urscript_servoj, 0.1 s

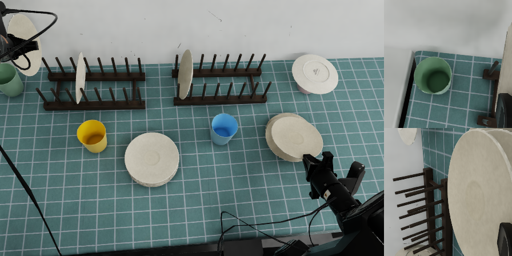R joints -60 94 -15 -74 -54 111, 264 -418 104, 84 5 -53, -54 1 -84, 4. L joints -1 105 -105 14 53 -14, 513 330 278, 63 15 -76, 14 -99 -8, 4. Camera -1 -6 910, 42 -11 -90, -7 -99 9
servoj([-1.0500, 1.6450, -0.2699, -1.2921, -0.9416, 1.9345]) # right
rq_move(246) # right
servoj([-0.0213, 1.8394, -1.8297, 0.2474, 0.9290, -0.2419]) # left
rq_move(245) # left

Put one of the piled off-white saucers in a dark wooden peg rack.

rq_move(255) # right
servoj([-0.0324, 1.8552, -1.8489, 0.2512, 0.9819, -0.2729]) # left
rq_move(255) # left
